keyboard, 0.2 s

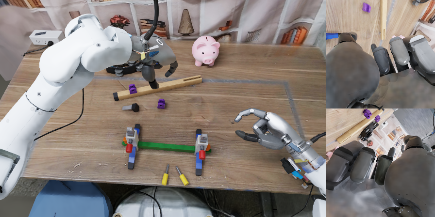R 219 575 301, -96 26 9, -9 2 -100, 27, tips -37 -146 233, -36 -182 233, -9 -140 134, 11 -142 126, 27 -153 114. L -7 511 424, -10 99 8, 56 -1 83, 41, tips -43 144 229, -42 193 229, -13 148 138, 9 151 137, 24 157 119. Camera 786, 0 85 53, 100 0 0

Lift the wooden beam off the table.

R> z3 L> a2 f17 w18 k3 q4 l1 z3
